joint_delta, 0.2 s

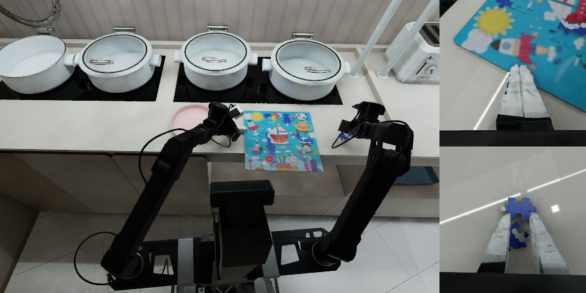R joints -25 121 -74 0 -1 2, 452 -538 27, 60 -29 -75, -44 -90 -1, 24. L joints -36 151 -118 -1 -27 17, 489 -102 14, 36 -79 -50, -91 -41 -1, 0. Camera -113 44 809, 54 -4 -84, -6 -100 0

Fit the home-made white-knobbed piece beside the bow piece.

R502490511498535459495
